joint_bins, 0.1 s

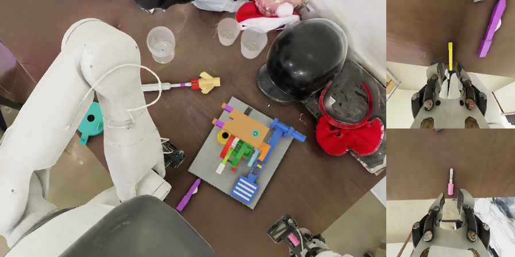R joints 21 -23 -48 -113 -38 -26 31, 331 -250 54, 9 31 -95, 99 -9 7, 30. L joints -20 -79 52 -130 -110 32 32, 164 109 49, 0 0 -100, 9 -100 0, 23. Camera 203 -3 1264, 13 12 -98, 69 -72 0

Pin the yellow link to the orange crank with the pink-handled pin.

128 127 128 130 133 127 131 64 128 128 128 128 128 128 128 51
